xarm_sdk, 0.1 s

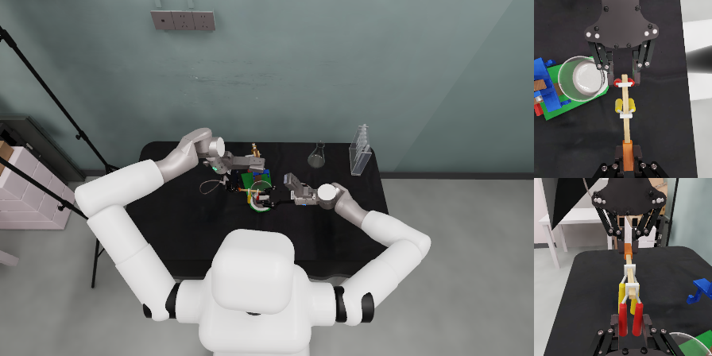R 415 6 205, 7 97 -25, 100 -8 -1, 27. L 421 91 265, -2 -26 -96, -100 8 0, 11. Camera -128 -15 1243, 52 0 -85, 2 -100 2
right.set_servo_cartesian([414.9, 5.6, 205.1, -177.9, -75.5, 83.7])
right.set_gripper_position(333)
left.set_servo_cartesian([421.4, 91.2, 264.8, 179.8, -15.4, -94.5])
left.set_gripper_position(128)

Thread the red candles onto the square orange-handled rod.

right.set_servo_cartesian([415.6, 10.0, 205.0, -177.9, -75.0, 83.6])
right.set_gripper_position(0)
left.set_servo_cartesian([421.1, 91.2, 264.7, 179.8, -15.4, -94.4])
left.set_gripper_position(0)
